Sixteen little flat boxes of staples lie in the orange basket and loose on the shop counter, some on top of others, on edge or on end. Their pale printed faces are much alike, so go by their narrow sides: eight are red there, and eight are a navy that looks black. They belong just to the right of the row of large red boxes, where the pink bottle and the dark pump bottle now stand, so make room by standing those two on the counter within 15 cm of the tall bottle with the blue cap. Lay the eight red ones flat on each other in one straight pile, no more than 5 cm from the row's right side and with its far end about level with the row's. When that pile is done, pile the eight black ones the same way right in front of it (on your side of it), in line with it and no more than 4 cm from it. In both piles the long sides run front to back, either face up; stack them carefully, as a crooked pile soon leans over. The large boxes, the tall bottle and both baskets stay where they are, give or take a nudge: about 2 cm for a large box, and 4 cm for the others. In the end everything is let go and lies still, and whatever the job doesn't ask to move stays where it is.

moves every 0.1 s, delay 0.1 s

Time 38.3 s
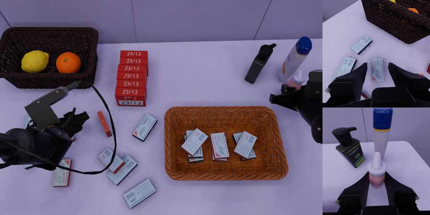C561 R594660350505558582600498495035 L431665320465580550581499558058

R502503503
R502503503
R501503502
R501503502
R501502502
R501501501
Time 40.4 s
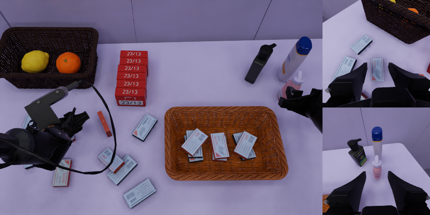C561 R594646339505555583599506490059 L431665320465580550581499558058

R476490437485520524500
R470501436481521523500
R460512444477517519500
R455518451475515515500
R453524463474511507500
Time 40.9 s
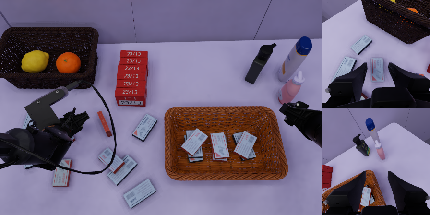C561 R582641318505572569588530463059 L431665320465580550581499558058

R456522475476510501500
R461523487480506491500
R462528491481504486500
R473529493485503484500
R484528495488503484500
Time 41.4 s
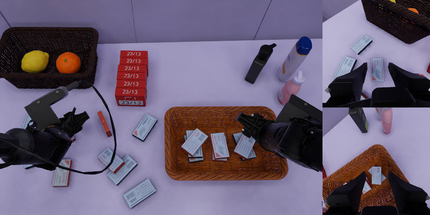C561 R561651310510589544585516449059 L431665320465580550581499558058

R496524495492503488500
R502520496495502492500
R504511496498501495500
R505505497499500497500
R503502497
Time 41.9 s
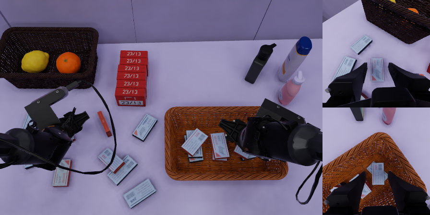C561 R558660310520591536584503446059 L431665320465580550581499558058

R503502496
R504502496
R504502496499500497500
R504502496
R504502496
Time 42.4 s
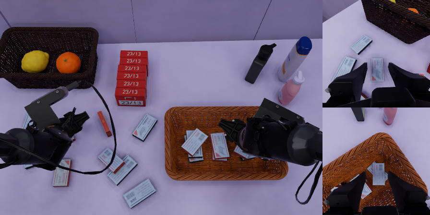C561 R557660310520591537585503447059 L431665320465580550581499558058

R505501496
R504501497
R502501498
hold
hold
